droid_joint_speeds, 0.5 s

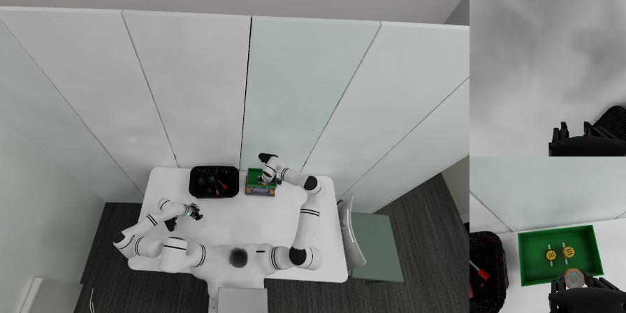R joints 92 75 9 71 -80 56 65, 446 -149 187, 25 -4 -97, -13 -99 1, 34. L joints -11 -72 -63 -113 -64 63 17, 272 217 112, 21 -31 -93, 83 56 1, 27. Camera -141 22 1462, 50 1 -86, 3 -100 1

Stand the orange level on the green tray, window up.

[-0.10, 0.24, 0.00, -0.33, -0.03, -0.09, -0.31, 1.00, 0.00, 0.00, 0.00, 0.00, 0.00, 0.00, 0.00, 0.57]
